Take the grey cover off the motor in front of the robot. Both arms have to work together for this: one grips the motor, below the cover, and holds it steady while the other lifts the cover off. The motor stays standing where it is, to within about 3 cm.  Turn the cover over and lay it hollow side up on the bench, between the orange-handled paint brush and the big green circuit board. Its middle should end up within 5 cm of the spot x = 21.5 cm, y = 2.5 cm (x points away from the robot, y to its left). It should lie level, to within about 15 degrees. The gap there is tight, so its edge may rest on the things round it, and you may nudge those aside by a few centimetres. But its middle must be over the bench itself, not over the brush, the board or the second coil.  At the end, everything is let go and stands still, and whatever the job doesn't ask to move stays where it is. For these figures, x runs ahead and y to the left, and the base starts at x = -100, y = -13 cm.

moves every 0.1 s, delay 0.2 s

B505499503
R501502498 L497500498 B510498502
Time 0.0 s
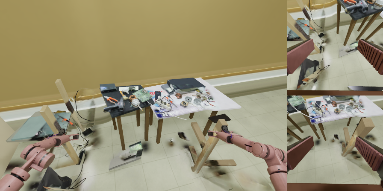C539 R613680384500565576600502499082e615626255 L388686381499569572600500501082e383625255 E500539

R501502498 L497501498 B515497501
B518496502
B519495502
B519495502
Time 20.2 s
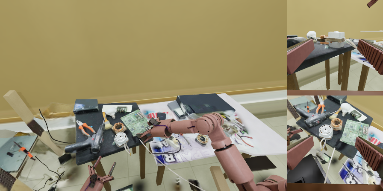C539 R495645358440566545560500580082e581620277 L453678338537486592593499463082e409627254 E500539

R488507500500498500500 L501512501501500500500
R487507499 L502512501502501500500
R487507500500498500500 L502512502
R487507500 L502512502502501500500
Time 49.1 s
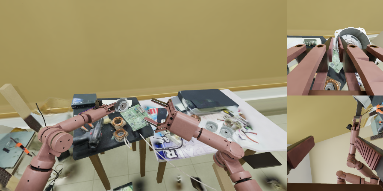C539 R502594348412485545470591472080e591625251 L466624385550534580586467461010e415624260 E500539

L493511508493494505492
L494509507494495504492
L494509507494495504492e498498515
L493511508494494504492e493499519
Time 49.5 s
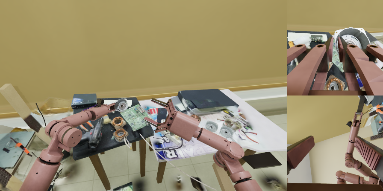C539 R502594348412485545470591472080e591625251 L464628389540544580591469471010e418623266 E500539

L493511508494494505492
L493513506493494505492
L493511507494494504492e495496520
L493511507494494504492e488497523
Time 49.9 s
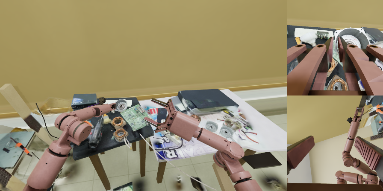C539 R502594348412485545470591472080e591625251 L461632393530553579595473482010e419621273 E500539

L491512507494495505492
L493511507494495504492
L494508504496496503492
L494508504496496502492e491496517
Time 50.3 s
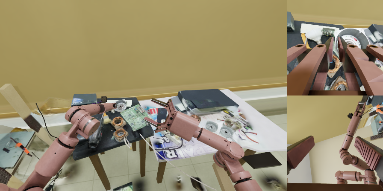C539 R502594348412485545470591472080e591625251 L459637396520562576597478493010e418618281 E500539

L493512505494495503492e490494522
L492511507494495505492
L493511507494495504492
L494509505496496503492
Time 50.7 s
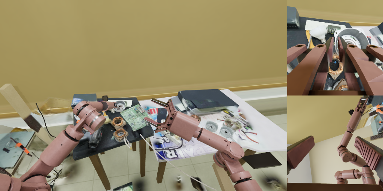C539 R502594348412485545470591472080e591625251 L457641399511567573598483501010e418615289 E500539

L494509504496496502492e497493515
L494513504494496503492e496490518
L493512506495496504492
L493511506495495503492
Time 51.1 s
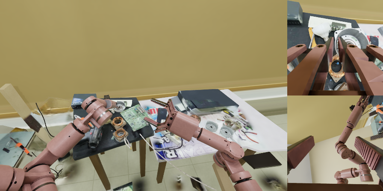C539 R502594348412485545470591472080e591625251 L455645402504572569599487508010e420611295 E500539

L494511504495495503492
L495509503496497502492
L496509502497498501492e496493510
L496509502497498501492e495494510
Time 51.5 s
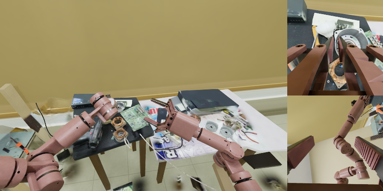C539 R502594348412485545470591472080e591625251 L453649405496576565599493515009e421605301 E500539

L495508502498498502492
L496508501498498502492
L497509500497499501492
L497507500498498500492
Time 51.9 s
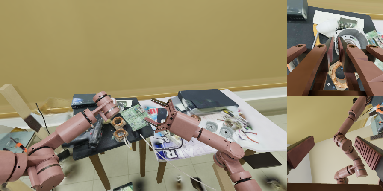C539 R502594348412485545470591472080e591625251 L452652407492578562598495518009e421603304 E500539

L496507500498498501492
L497507499
L498506499498499500492
L497506499e497496506
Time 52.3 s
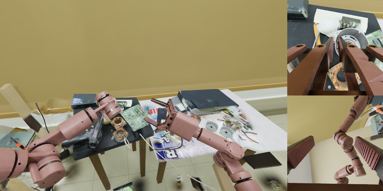C539 R502594348412485545470591472080e591625251 L451654408490579561598497519009e421600306 E500539

L497505499498499501492e496496506
L497505499
L498504499
L498505498498499500492
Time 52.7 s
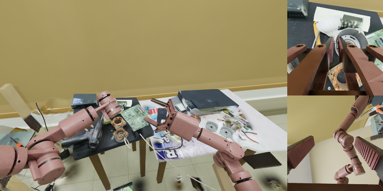C539 R502594348412485545470591472080e591625251 L451656409489579560598498521009e421599308 E500539

L498505498
L499503499
L498504498499499501492
L498505498
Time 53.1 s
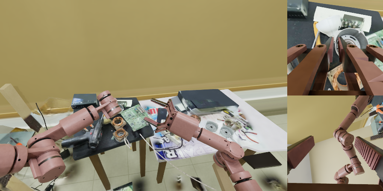C539 R502594348412485545470591472080e591625251 L450657410488580559598499521009e421598309 E500539

L498505498
L498504498498499500493
L498504498e499496505
L498504498
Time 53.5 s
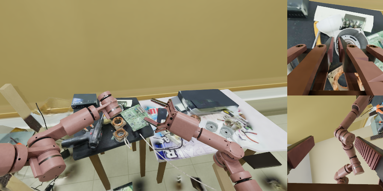C539 R502594348412485545470591472080e591625251 L450658410487580559598499522009e421597309 E500539

L498504498498499501493
L498504498
L499502498
L500502497
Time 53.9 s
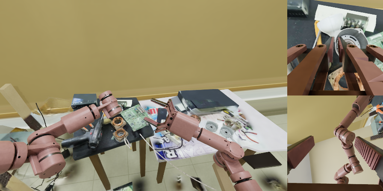C539 R502594348412485545470591472080e591625251 L449659411486580558597501523009e421595311 E500539

L499502497
L499503497
L499502498
hold
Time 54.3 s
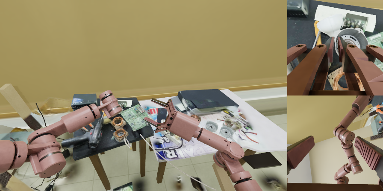C539 R502594348412485545470591472080e591625251 L449659411486581558597501523009e422595311 E500539

hold
hold
L501502500501500499493
L501502500
L500503500500500498493
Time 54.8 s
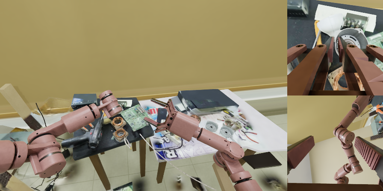C539 R502594348412485545470591472080e591625251 L449659410486581557597500523009e421595311 E500539

L500503500501500497493
L500503500
L500504500501500499493
L501503500501500498493
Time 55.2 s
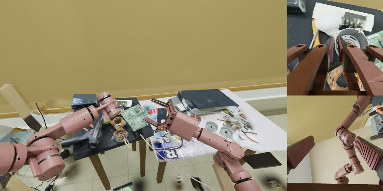C539 R502594348412485545470591472080e591625251 L450660410489581558597497523009e420597309 E500539

L501503499501500498493
L500503499501500498493
L500503500500500498493
L500503500501500498493
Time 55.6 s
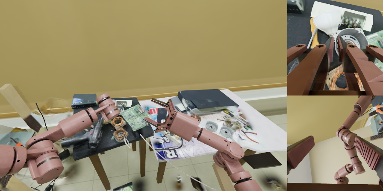C539 R502594348412485545470591472080e591625251 L451661410491580560597494523009e419599308 E500539

L500503500
L500504499
L500503500
L500503500
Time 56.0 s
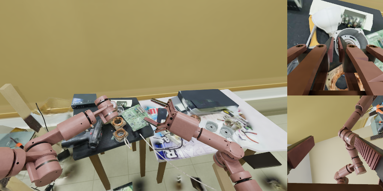C539 R502594348412485545470591472080e591625251 L451662410493580560597491523009e418601307 E500539

L500502500500499499493
L500502500
L500503500
L500503500
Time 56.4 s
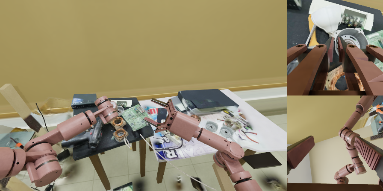C539 R502594348412485545470591472080e591625251 L451663410493579560597491523009e418601307 E500539

L500503500501500499493
L500503500
L499503499
L499502499
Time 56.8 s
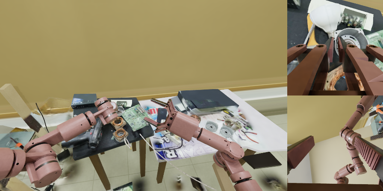C539 R502594348412485545470591472080e591625251 L451664410494579561597490523009e418602307 E500539

L499502499
L499502499
L499502499
L499503499
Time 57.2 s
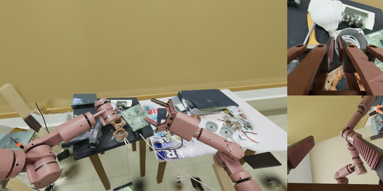C539 R502594348412485545470591472080e591625251 L451665410494579561597489523009e417602306 E500539

L499503499
L499502498
L500502498
L499503498
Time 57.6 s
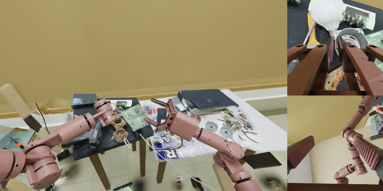C539 R502594348412485545470591472080e591625251 L450665410494579561596489524009e417603306 E500539

L499503498
L499502498
L499502499
L499503498
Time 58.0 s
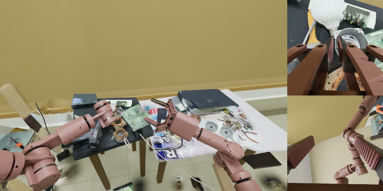C539 R502594348412485545470591472080e591625251 L450666409494579561596489524009e417604305 E500539

L499502498
L499502498
L499502498
L499503498
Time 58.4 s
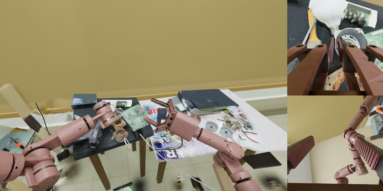C539 R502594348412485545470591472080e591625251 L450667408494579561596489524009e416604304 E500539

L499502498
hold
L499502500
L499503500
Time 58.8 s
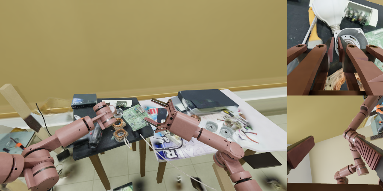C539 R502594348412485545470591472080e591625251 L450667408494579561596489524009e416605304 E500539

L499503499
L500503499
L500503500
L500503500
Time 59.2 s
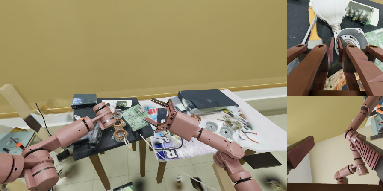C539 R502594348412485545470591472080e591625251 L449668408494579561596489524009e416605304 E500539

L500503499
L500500500
L500500500
hold
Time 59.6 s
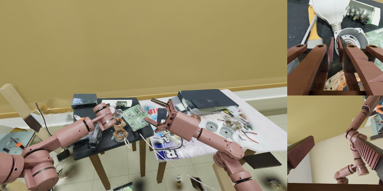C539 R502594348412485545470591472080e591625251 L449669408494579562596489524009e416605304 E500539

hold
L499501500500500500521
L500500500500500500521
L500501500500500500516
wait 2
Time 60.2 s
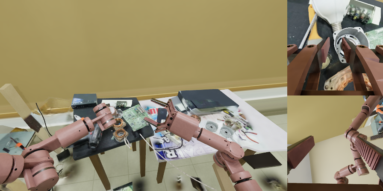C539 R502594348412485545470591472080e591625251 L449669407494579561597489524027e416605303 E500539

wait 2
L500498499
L500496498
L496480492500503500500
L491463486500506500500
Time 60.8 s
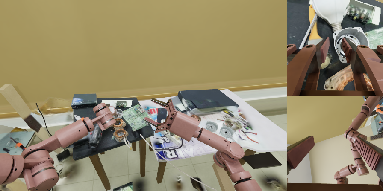C539 R502594348412485545470591472080e591625251 L449669407494579561597489524028e415606303 E500539

L486460485501509499500
L481464485500512499500
L476467485500514500500
L474467486501515500500
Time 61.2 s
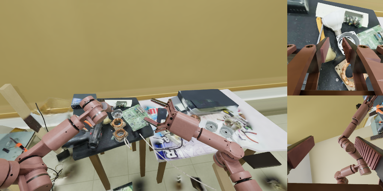C539 R502594348412485545470591472080e591625251 L445654401501579561599489512028e408610300 E500539

L472468487500515500500
L473469489500515500500
L484482495501507500500
L495496500
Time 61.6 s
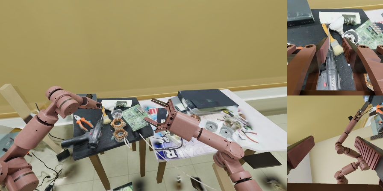C539 R502594348412485545470591472080e591625251 L434640394516579559599489488028e395612300 E500539

hold
hold
hold
hold
